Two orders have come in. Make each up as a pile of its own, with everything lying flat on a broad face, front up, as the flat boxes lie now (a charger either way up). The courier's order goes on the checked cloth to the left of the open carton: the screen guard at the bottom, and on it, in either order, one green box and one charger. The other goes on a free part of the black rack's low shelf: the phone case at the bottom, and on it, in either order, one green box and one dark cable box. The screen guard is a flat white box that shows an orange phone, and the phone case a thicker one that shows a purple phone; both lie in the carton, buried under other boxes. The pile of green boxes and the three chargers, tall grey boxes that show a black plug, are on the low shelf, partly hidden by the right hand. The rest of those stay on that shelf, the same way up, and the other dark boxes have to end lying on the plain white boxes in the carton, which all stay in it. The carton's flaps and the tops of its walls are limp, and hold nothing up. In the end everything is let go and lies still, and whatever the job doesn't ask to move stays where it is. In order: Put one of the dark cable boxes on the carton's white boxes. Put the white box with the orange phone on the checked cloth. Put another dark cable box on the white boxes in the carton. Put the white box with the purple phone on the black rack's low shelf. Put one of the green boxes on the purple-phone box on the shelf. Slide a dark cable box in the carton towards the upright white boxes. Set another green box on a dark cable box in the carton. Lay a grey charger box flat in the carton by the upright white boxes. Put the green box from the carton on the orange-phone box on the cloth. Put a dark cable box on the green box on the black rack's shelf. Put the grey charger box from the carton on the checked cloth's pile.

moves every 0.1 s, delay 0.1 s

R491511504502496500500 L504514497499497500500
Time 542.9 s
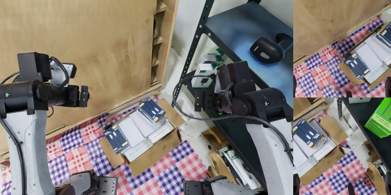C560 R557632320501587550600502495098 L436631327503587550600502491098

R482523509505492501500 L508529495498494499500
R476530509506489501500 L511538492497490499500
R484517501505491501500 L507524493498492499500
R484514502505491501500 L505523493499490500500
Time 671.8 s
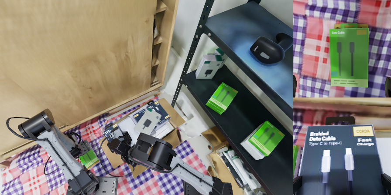C560 R458745320453561563581502559083 L399765303476595518580509559098

R505465499 L502500501
R523459497499503501490 L515481501501502498500
R541454496500504501490 L529463501502501496500
R555453497500505500490 L540452506504503496500
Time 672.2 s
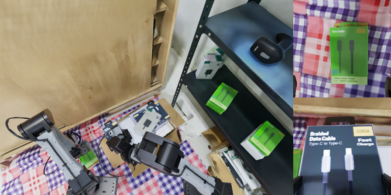C560 R461733320453561564581502558083 L401761302477596518581509558098

R557453498500506500490 L545453513505505496500
R559455499500507499490 L549460521505508496500
R561460500500508499490 L550465529505511498500
R557470501500509498490 L545474529504511499500
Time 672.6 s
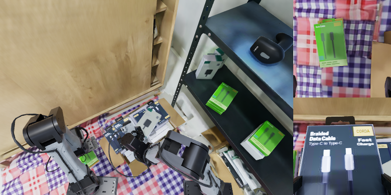C560 R478716319457560567585502553083 L417745306483596523588504548098

R552479502500509498490 L540481523503509500500
R548485502499509498490 L535485518501508501500
R538491501499508497490 L523489514500505501500
R538492502500509498490 L521487519502505502500
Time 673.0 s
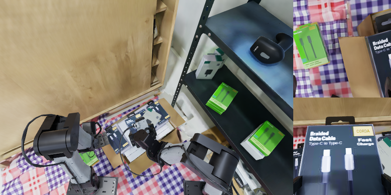C560 R493707321462560570589502546083 L432738311489596527595502532098

R541492502500510498490 L525485523502507503500
R550491503499512498490 L532483526502510503500
R540493503499510498490 L523486523503507503500
R538492503499511499490 L523487522503507503500
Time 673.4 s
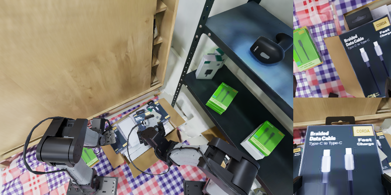C560 R504702322469560574592501538083 L442734315492596528598503521098

R542494502498511499490 L527488520501508503500
R549492503499513499490 L533487523501511503500
R538494502499511499490 L525488522502508502500
R537495501499510499490 L526488521502508502500
